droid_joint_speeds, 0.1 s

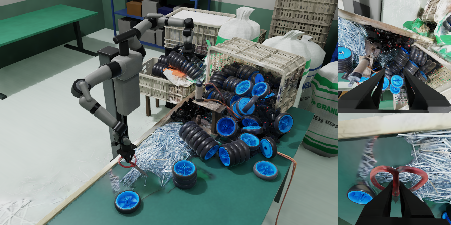R joints -29 89 -53 -112 -77 -46 -23, 283 -367 93, 4 2 -100, 9 100 2, 16. L joints -109 97 -87 -101 -17 -79 -73, 232 392 424, 9 16 -98, -26 96 14, 44. Camera 1174 -1282 1287, -46 69 -56, 83 56 0

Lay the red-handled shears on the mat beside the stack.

[-0.01, 0.00, 0.00, 0.01, 0.01, 0.00, 0.00, 1.00, 0.00, 0.00, 0.00, 0.00, 0.00, 0.00, 0.00, 0.51]
